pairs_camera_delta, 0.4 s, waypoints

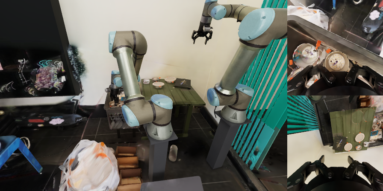R 459 -427 1142, 2 68 74, -100 -4 7, 88. L -283 82 1321, -15 91 39, -54 -40 74, 83. Camera 603, 0 -87 -49

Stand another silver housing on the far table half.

R: position x=+0 y=+0 z=+0 rotation rx=+0.0 ry=+0.1 rz=+0.0 | L: position x=+0 y=-17 z=-9 rotation rx=+0.1 ry=+0.0 rz=+0.2 grip=-40
